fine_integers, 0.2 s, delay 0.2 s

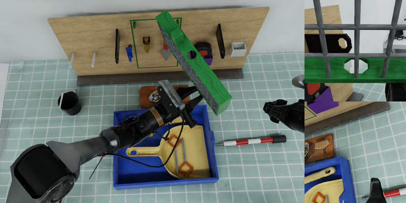R 288 -299 248, 60 19 -78, -13 -94 -33, 43. L 355 -118 227, 52 -86 2, -85 -51 -14, 18. Camera 12 -9 858, 45 3 -89, 0 -100 -4
28751,-29929,24843,-27069,3233,-8767,4267,35478,-11818,22674,15503,-10237,17038,1790

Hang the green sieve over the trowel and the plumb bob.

28475,-31058,24259,-27616,2914,-8938,4358,36734,-13749,25838,15931,-1683,14359,0
